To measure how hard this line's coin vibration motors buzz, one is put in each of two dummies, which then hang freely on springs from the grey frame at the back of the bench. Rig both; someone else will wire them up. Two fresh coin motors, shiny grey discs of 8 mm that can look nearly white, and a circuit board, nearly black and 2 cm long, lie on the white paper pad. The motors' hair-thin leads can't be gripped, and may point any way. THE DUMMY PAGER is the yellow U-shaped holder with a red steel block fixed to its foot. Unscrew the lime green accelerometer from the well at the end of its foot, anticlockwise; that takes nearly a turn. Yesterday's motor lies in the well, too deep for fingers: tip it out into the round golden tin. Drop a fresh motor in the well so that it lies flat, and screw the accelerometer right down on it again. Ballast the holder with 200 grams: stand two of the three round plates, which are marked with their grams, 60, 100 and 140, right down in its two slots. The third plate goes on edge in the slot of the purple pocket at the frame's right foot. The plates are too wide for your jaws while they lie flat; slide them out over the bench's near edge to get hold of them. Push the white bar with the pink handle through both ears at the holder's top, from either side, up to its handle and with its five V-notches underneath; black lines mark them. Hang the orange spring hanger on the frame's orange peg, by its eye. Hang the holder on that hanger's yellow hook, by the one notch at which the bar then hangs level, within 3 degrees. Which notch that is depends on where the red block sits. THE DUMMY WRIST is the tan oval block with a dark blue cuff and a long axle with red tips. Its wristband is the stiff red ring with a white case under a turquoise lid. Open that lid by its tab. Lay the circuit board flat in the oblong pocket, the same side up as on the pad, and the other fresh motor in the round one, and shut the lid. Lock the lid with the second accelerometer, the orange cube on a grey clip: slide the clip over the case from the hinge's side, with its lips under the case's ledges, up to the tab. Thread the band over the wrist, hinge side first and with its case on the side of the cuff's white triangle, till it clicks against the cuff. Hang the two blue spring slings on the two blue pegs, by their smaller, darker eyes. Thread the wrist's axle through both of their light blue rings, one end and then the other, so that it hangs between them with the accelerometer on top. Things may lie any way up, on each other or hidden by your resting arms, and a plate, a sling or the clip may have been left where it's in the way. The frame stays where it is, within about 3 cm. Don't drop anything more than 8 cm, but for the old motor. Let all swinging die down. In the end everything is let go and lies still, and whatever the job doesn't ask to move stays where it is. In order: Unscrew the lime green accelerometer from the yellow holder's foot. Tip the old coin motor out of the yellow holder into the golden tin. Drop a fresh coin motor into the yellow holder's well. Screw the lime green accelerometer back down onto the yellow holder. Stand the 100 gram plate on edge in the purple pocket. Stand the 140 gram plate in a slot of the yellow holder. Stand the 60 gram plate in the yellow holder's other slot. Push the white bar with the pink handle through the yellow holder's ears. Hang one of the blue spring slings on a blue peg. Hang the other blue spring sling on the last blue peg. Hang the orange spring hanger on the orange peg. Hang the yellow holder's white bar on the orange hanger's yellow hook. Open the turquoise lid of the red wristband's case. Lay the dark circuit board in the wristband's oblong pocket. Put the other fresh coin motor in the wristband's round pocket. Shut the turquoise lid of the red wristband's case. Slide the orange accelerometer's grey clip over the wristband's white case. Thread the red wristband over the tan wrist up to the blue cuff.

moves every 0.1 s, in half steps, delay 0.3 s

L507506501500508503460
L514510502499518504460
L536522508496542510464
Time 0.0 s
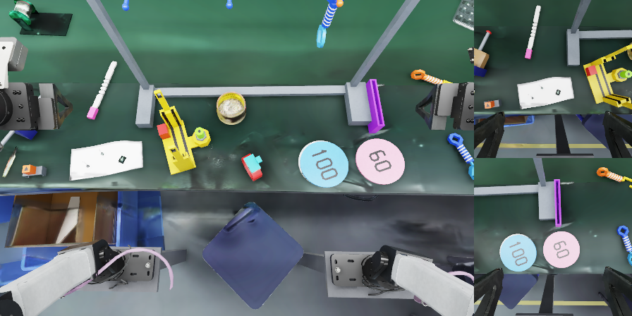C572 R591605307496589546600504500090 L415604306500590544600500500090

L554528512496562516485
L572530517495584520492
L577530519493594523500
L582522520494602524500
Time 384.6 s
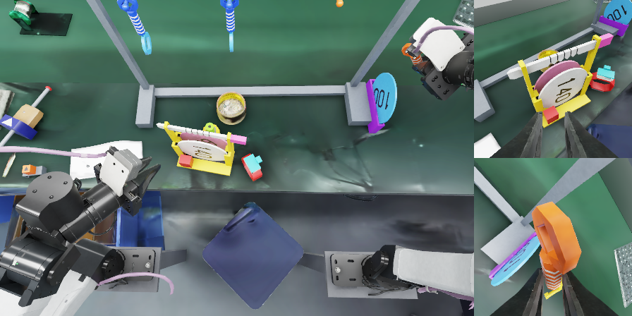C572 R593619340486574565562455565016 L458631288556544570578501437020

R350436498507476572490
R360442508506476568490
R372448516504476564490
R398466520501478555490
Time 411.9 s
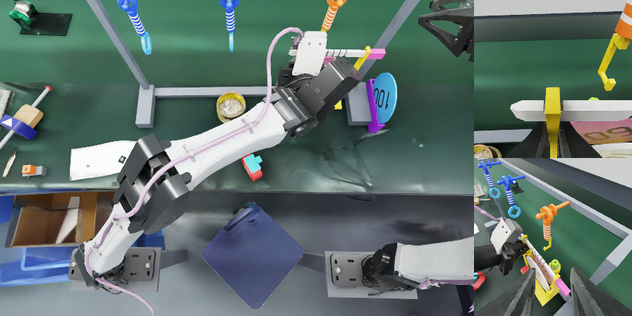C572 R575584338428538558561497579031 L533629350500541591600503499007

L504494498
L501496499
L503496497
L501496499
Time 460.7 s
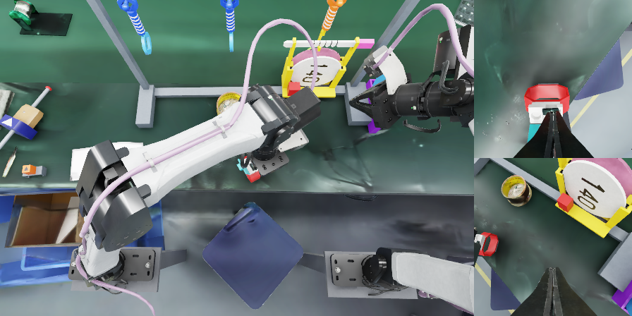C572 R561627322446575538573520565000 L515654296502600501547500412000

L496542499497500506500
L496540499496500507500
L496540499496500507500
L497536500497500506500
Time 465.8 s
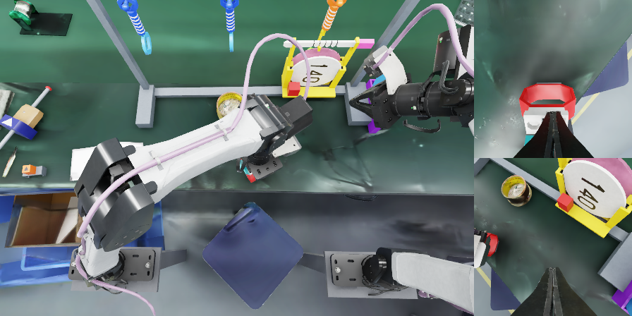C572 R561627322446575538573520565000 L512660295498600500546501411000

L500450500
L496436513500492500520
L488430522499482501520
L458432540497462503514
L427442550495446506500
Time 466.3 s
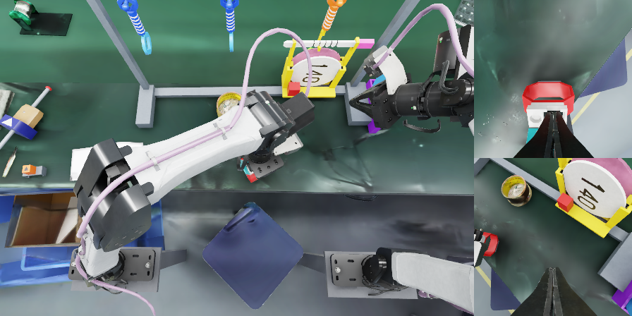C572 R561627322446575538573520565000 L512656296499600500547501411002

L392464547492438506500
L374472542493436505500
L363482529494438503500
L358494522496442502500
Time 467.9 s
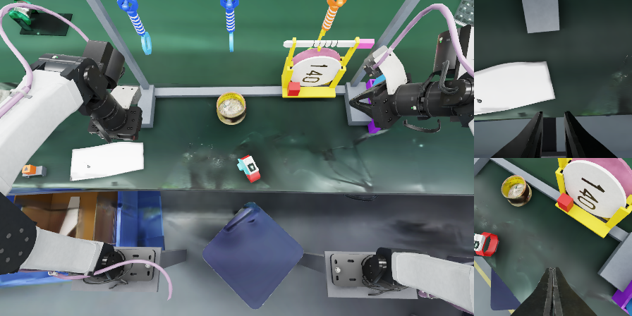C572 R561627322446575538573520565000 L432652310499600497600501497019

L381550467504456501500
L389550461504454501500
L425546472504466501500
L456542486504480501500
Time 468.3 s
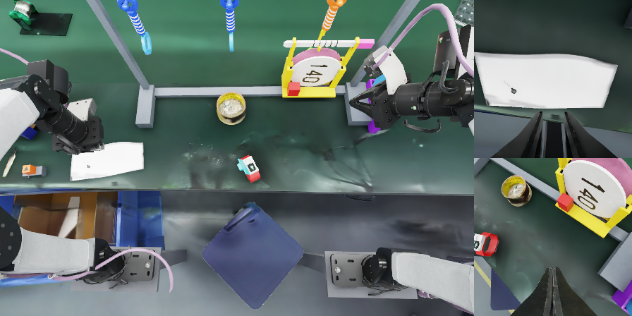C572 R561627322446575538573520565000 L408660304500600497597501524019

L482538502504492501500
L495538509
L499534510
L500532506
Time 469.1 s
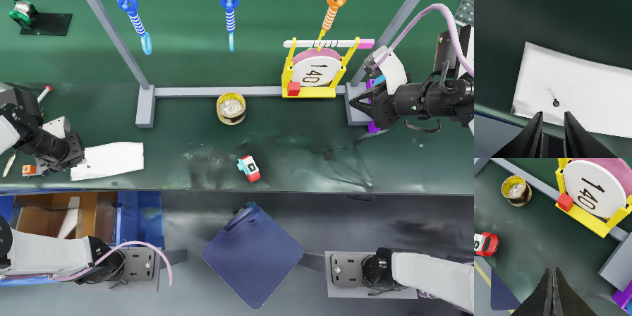C572 R561627322446575538573520565000 L395669299499600501590501543019

L506518497493500496500
L506518497493500496500
L503514497494500497500
L501506499
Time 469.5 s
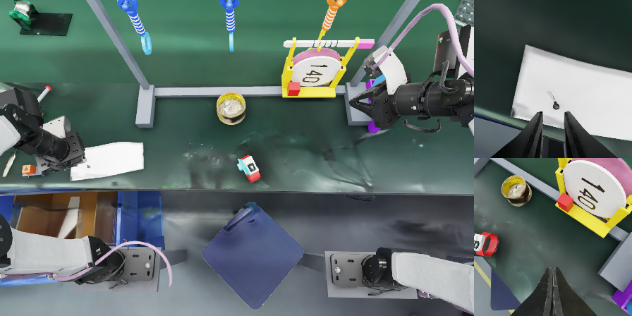C572 R561627322446575538573520565000 L395669299499600502590501543019

hold
hold
hold
L503504500
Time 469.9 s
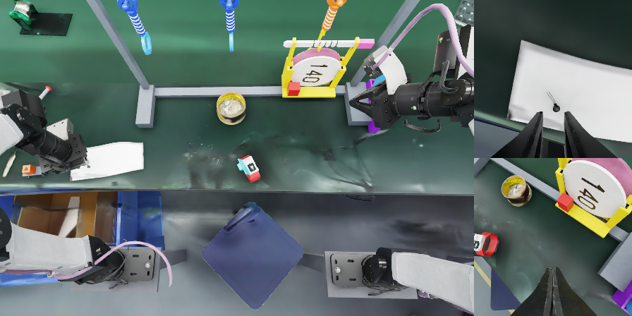C572 R561627322446575538573520565000 L395671299500600499590501543019

L506510497
L506510497
L508514491
L511516491
L510514492
L507512495
L504512498
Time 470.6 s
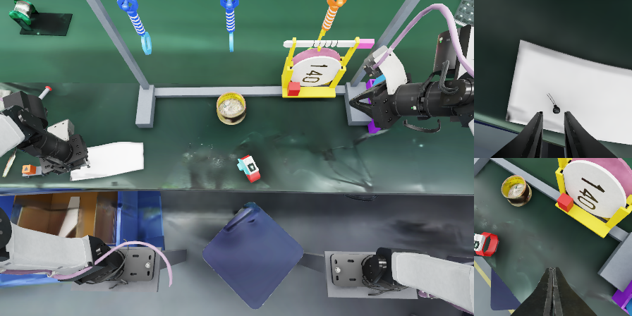C572 R561627322446575538573520565000 L395673298500600499590501543019

L506514497
L506514497
L506510497
L504508498
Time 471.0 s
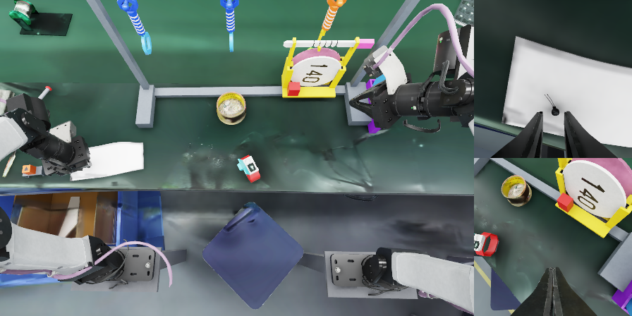C572 R561627322446575538573520565000 L396674298500600499590501543019

L506506497
L507506495
L507506495
L504504496
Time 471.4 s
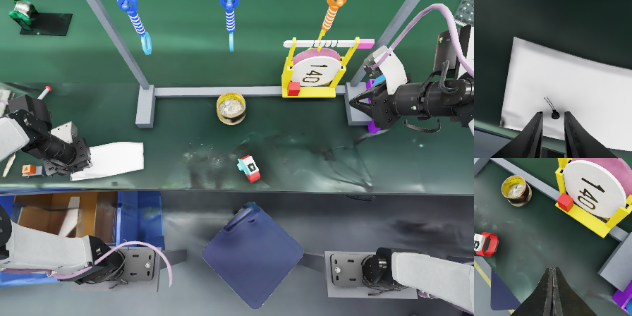C572 R561627322446575538573520565000 L396675298500600499590501543019

hold
hold
hold
L501504499
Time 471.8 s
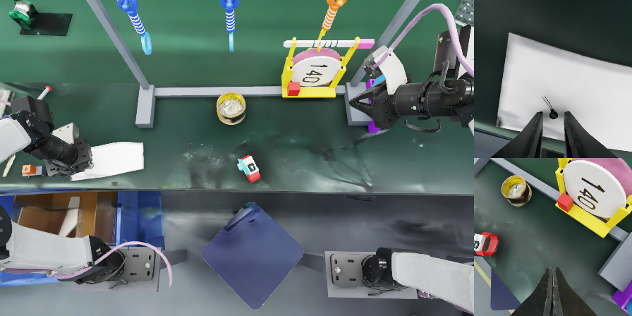C572 R561627322446575538573520565000 L397675297500600499590501543019

L501508499
L501508499
L501508501
L501508501
L501508501
L501508499
L501508499
L503508497
L501508499
L503508497
L501508499
L501508499
L501508499
L503508497
L501508499
L501508499
L501508499500500500495
L503508497500500500495
L503508497499500499492
L501508496499500499493
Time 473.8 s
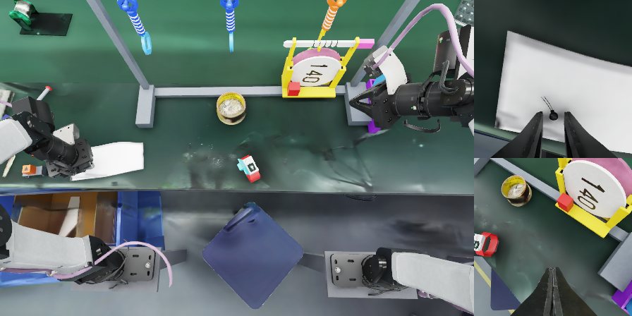C572 R561627322446575538573520565000 L397676297500600499590501543019

L500508497497500500494
L501508496497500500495
L501508496497500500495
L501508496497502500495
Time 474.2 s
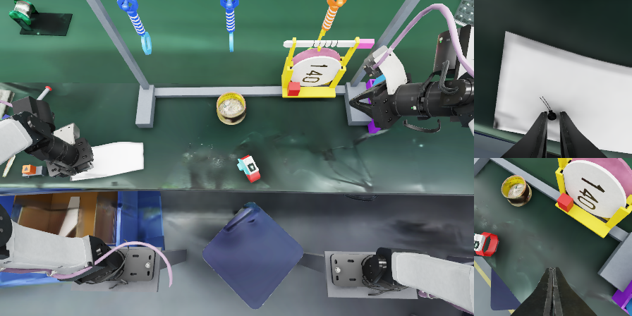C572 R561627322446575538573520565000 L397676297500600499590500543010

L501508496497502500495
L501506496497502500495
L500506497497502500506
L500506494
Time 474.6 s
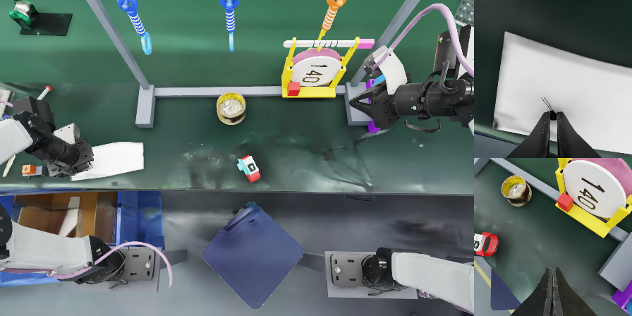C572 R561627322446575538573520565000 L397676298500600499590500544006

L500508494
L501506496
L501506496
L501508496
L500506497
L500506494
L501506496
L500506497
L501508496
L501506496
L498506496
L500498494
L501486496
L501466496
L500444497
L510412495500510500500
L517384499503518503500
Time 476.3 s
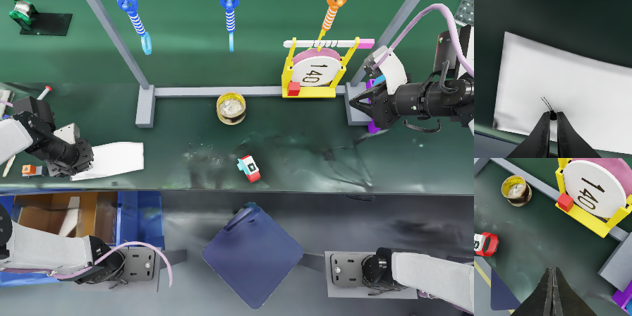C572 R561627322446575538573520565000 L397676298500600499590500544006

L557374497504538501500
L594380489501554501500
L628400479496562499500
L642412475496560499500
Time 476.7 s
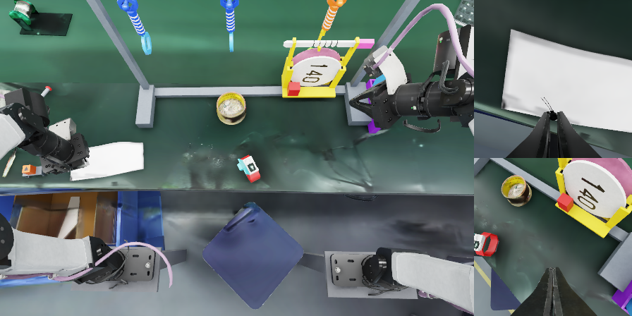C572 R561627322446575538573520565000 L399667298500600499592500540006

L645422478496554499500
L646428482499548499500
L645432486501542499500
L645438489501538499500
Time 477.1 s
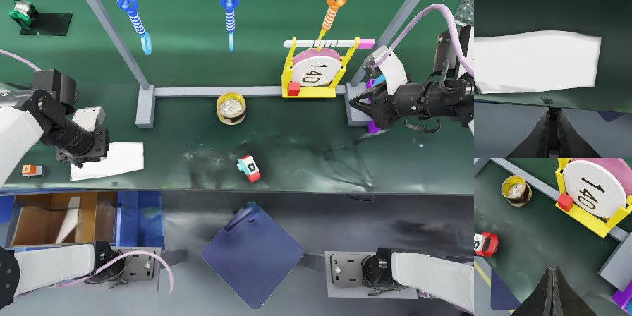C572 R561627322446575538573520565000 L420654298500600499600500506006

L645446492500536500500
L647456493497536500500
L646464495497536500500
L644464496499536499500
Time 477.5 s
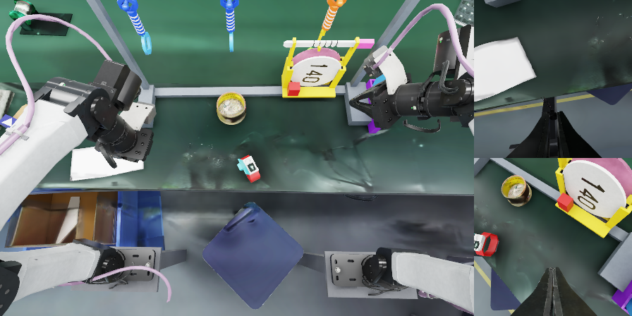C572 R561627322446575538573520565000 L447646298500600500597500476006

L641470497501540499500
L637474498501542499500
L627482497500546500500
L619490500500550500500
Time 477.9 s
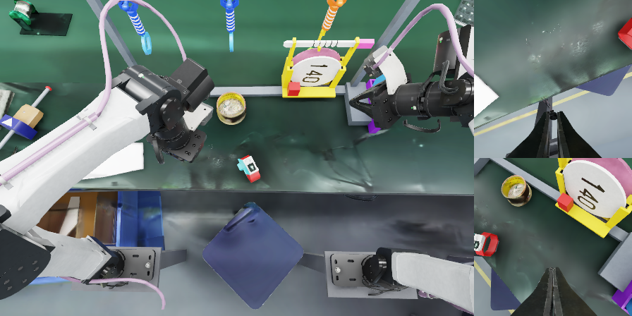C572 R561627322446575538573520565000 L474644298499600499588500453006

L599504501499560501500
L584514501499568501500
L545522501499562501500
L518526501500554500500
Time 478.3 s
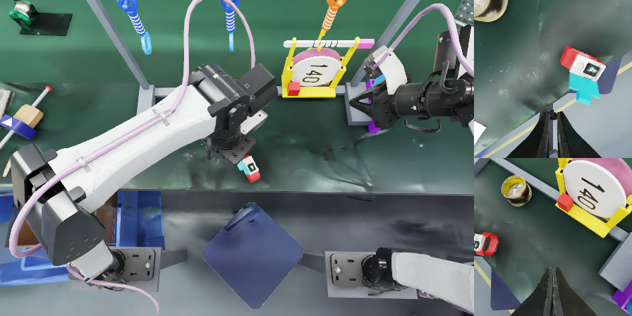C572 R561627322446575538573520565000 L498645299500600500574500433006

L503518503501536499500
L502518504501522496500
L505516507503512494500
L505518507503508494500
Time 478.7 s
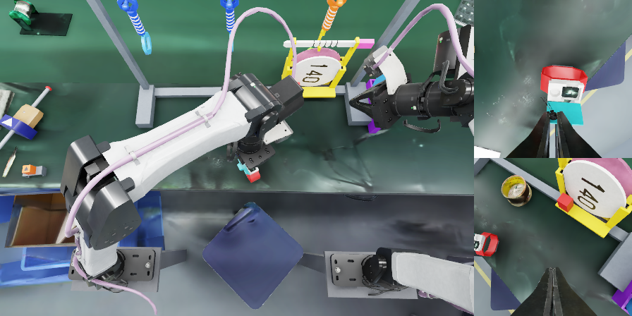C572 R561627322446575538573520565000 L506652298497600499553500415006

L505510507503506494500
L505504507503504494500
L505496507501504496500
L503490506
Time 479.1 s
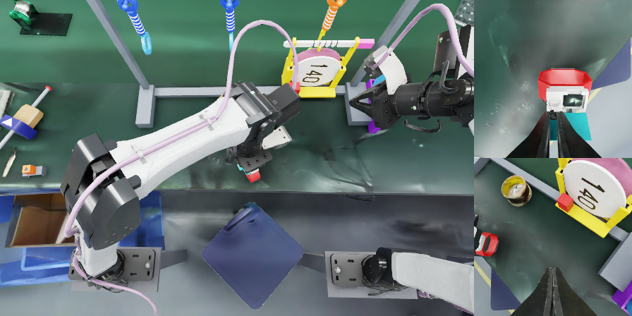C572 R561627322446575538573520565000 L506657298497600499548500412006

L502488507
L502486504
L502486504
L502484504
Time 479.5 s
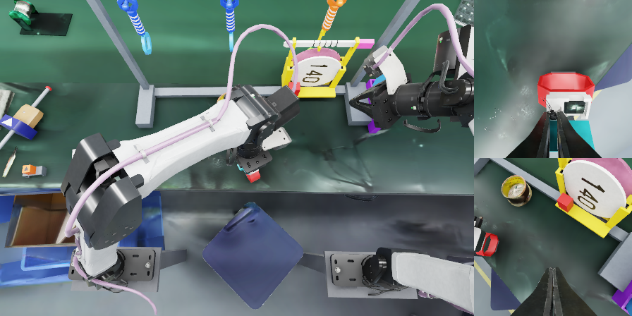C572 R561627322446575538573520565000 L506659298498600499547500412006

L502484504
L503486503
L501486501
L500490500
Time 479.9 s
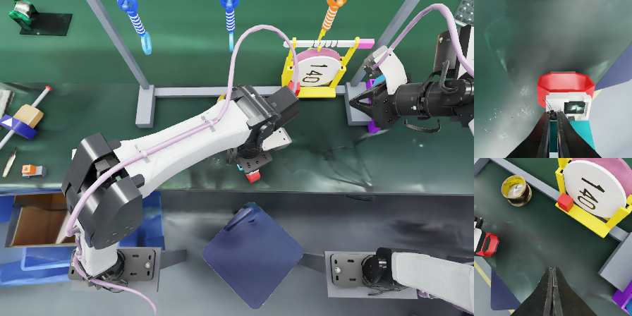C572 R561627322446575538573520565000 L506659298498600499546500411006

L499492499
L499494499
L499496499
L500496500
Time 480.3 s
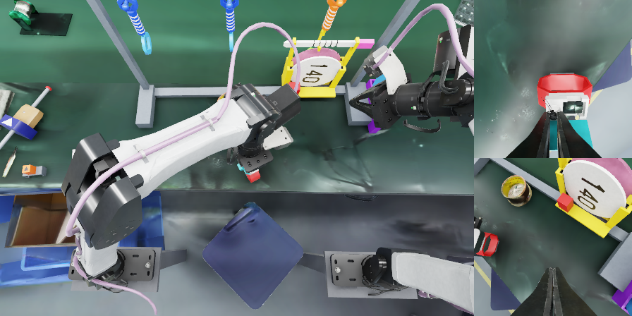C572 R561627322446575538573520565000 L507658298499600499545500411006

L500496500
L500496500
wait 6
L500500500
L500506500
L500512500
L500516500500498500500
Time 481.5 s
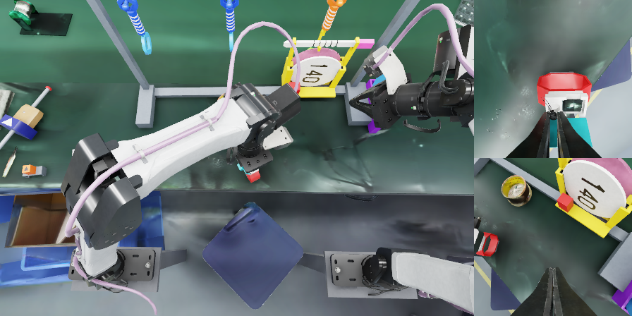C572 R561627322446575538573520565000 L507657298499600499545500411006

L501518499
L503518500
L503516500
L501514501
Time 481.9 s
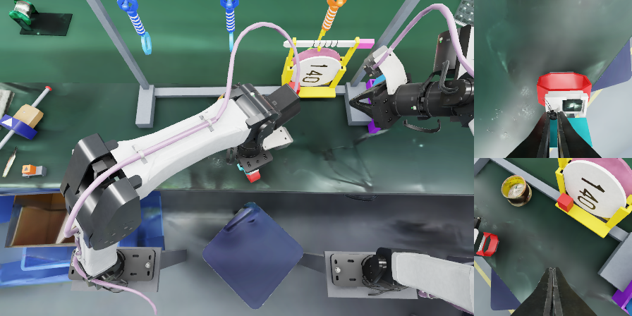C572 R561627322446575538573520565000 L506658298499600499545500411006

L501512501
L501512501
L501510501
L500510500
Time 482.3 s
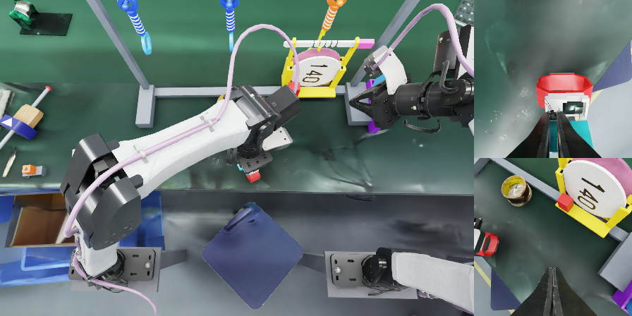C572 R561627322446575538573520565000 L506659298499600499545500411006

L500510500
L500508500
L500506500
L499504499
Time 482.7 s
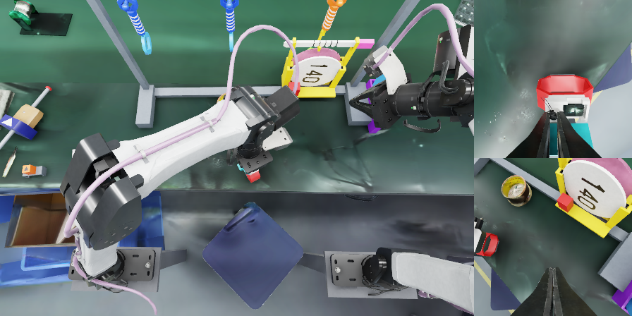C572 R561627322446575538573520565000 L507659298499600499546500411006

L499504499
L499504499
L499504499
L499504499
L499504499
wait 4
L499504499
L499506499
L499506499
L500506500
L501504501
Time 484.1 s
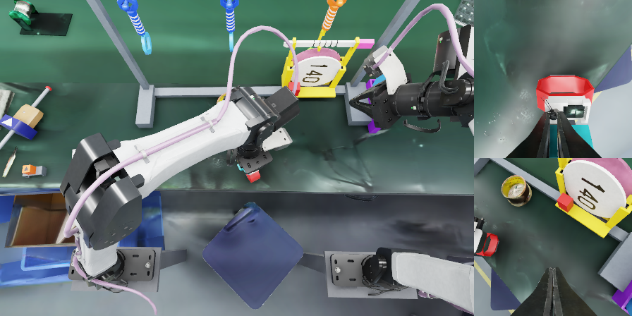C572 R561627322446575538573520565000 L507660298499600499546500411006

hold
hold
hold
L503500500501500499514
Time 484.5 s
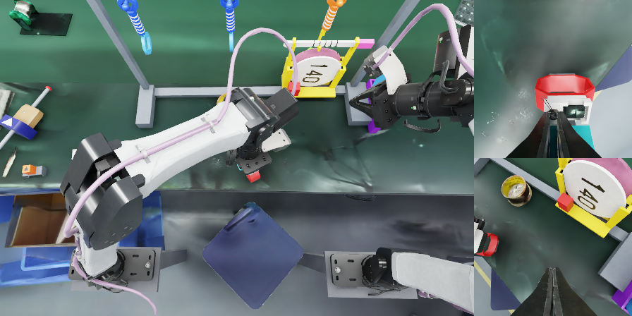C572 R561627322446575538573520565000 L506660298499600499546500411006

L501500501500500500506
hold
hold
hold
hold
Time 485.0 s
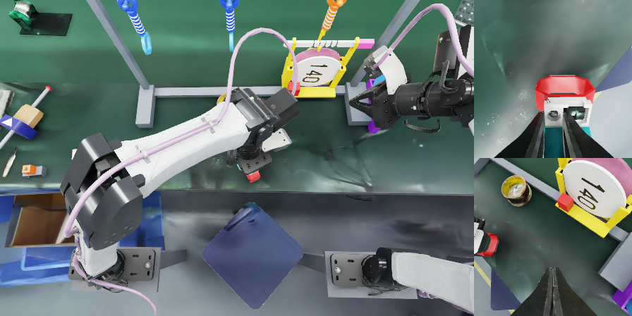C572 R561627322446575538573520565000 L506660298499600499546500411014

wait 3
L500490500
L501480501501500499500
L500466500
L500454500
L499448499
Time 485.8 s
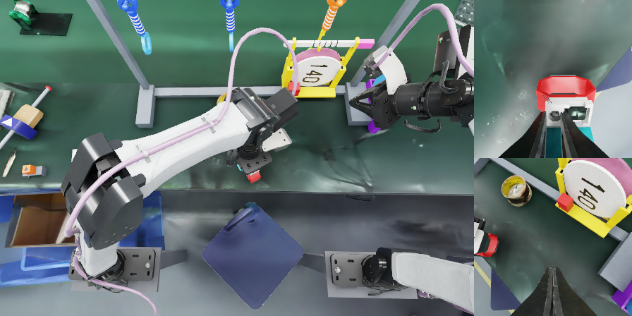C572 R561627322446575538573520565000 L507660298499600499546500411013

L496446499503500497500
L493456496
L491462495
L494464495
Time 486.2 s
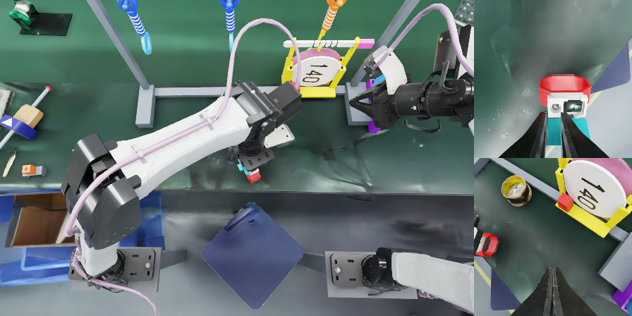C572 R561627322446575538573520565000 L508656299500600500546500411013

L497466497
L497470497
L497470500504500496500
L499470501504500496500
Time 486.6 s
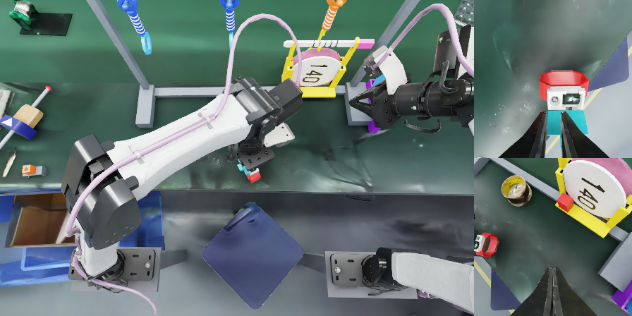C572 R561627322446575538573520565000 L507654298499600499546500411013

L500470500504500496500
L500472500504500496500
L500476500504500496500
L499486501
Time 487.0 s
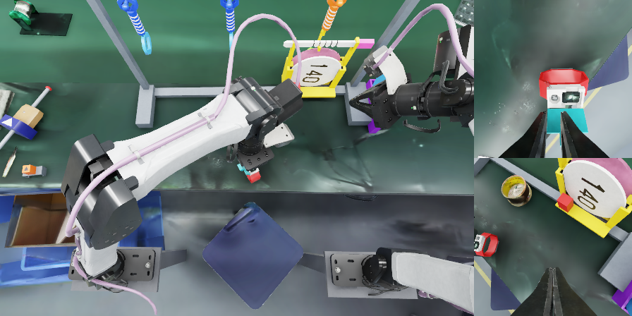C572 R561627322446575538573520565000 L507654298498600499546499411013

hold
L501504501
L500506500
L501506501
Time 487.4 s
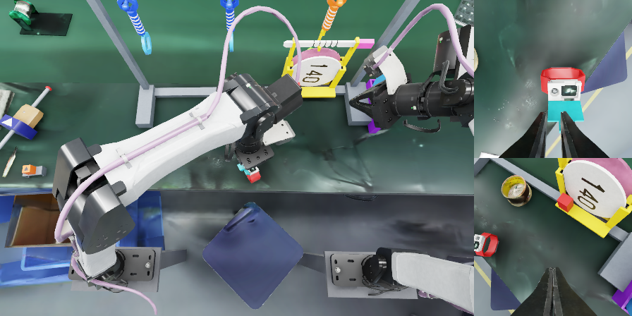C572 R561627322446575538573520565000 L507650298501600500546500411013

L500506500
L500504500
L500504500
L500504500
L500504500
L500504500
L497496497500500500487
L494486495500500500487
L482460484
L470434470500500503500
L454450455
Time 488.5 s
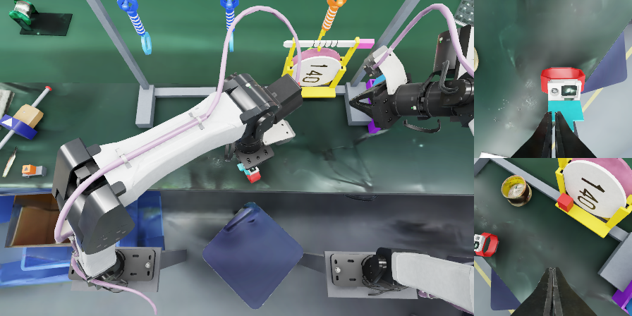C572 R561627322446575538573520565000 L507650298501600501546500411001

L444480446500498503500
L450508448
L475526471
L500528494
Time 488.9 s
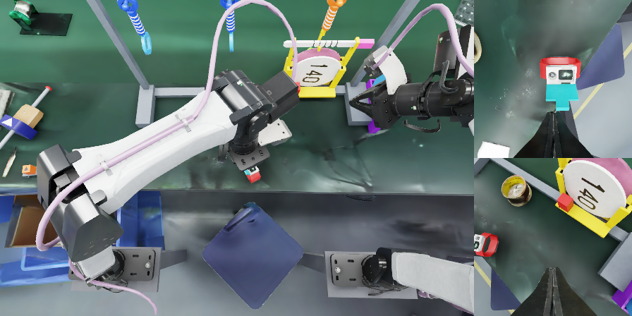C572 R561627322446575538573520565000 L502644295501600500547500412000

L506526503
L506524503
L504524501
L504526501
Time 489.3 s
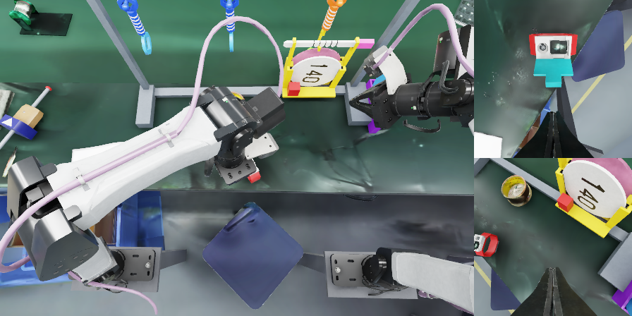C572 R561627322446575538573520565000 L497647289498600498547499412000

L503528500
L503528500
L503524500
L504522501
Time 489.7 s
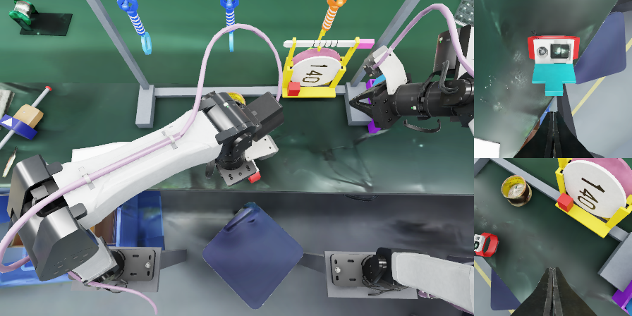C572 R561627322446575538573520565000 L497650289499600499547500412000

L503516500
L501514499
L509512502
L516512506
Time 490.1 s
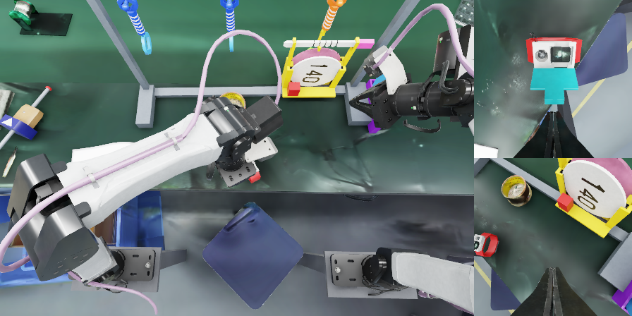C572 R561627322446575538573520565000 L497653290500600499548500412000

L527510512
L538510518
L539510517
L535510515
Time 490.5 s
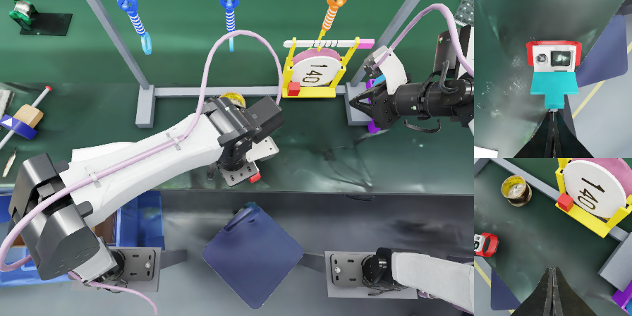C572 R561627322446575538573520565000 L499653290500600500548500412000

L527514512497502506500
L524516509497502506500
L511516502496502507500
L506522500498500509500
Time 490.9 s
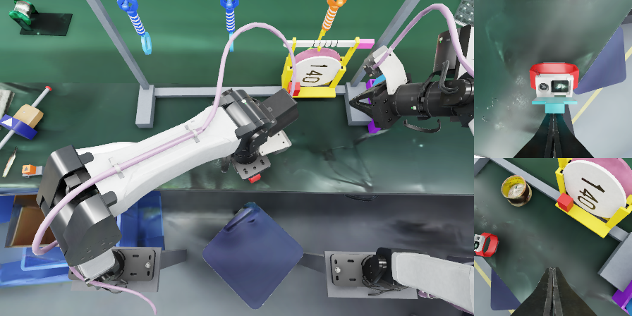C572 R561627322446575538573520565000 L506653294502600501547500412000

L503524497497500506500
L503524497497500506500
L503524497
L503528500
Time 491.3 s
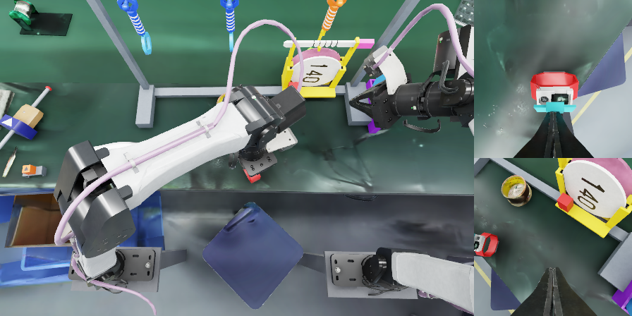C572 R561627322446575538573520565000 L509654296501600501547500412000

L503530500
L504532498
L501532499
L500534497
